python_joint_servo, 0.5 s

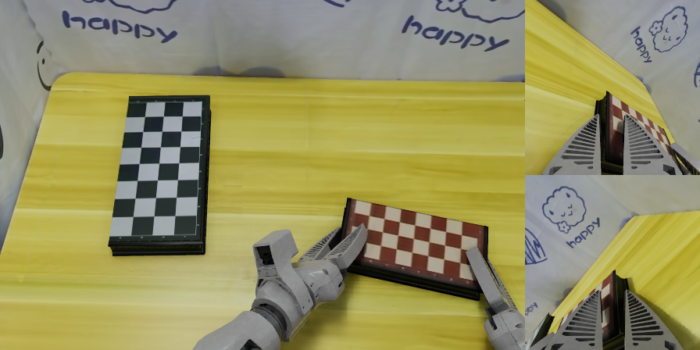R joints -130 -62 -9 -109 106 36 22, 363 -370 36, 95 14 -29, -14 -64 -75, 38. L joints 102 -1 28 -114 -32 21 7, 407 -153 37, 73 -56 -40, -17 -71 68, 39. Camera 35 -16 861, 51 2 -86, 3 -100 0
right.servo_j([-2.277, -1.084, -0.149, -1.903, 1.851, 0.633, 0.393])
right.gripper.move(0.038)
left.servo_j([1.773, -0.009, 0.495, -1.985, -0.553, 0.361, 0.117])
left.gripper.move(0.039)

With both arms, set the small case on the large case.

right.servo_j([-2.272, -1.076, -0.159, -1.905, 1.846, 0.635, 0.389])
right.gripper.move(0.028)
left.servo_j([1.765, 0.000, 0.509, -1.977, -0.559, 0.347, 0.125])
left.gripper.move(0.029)
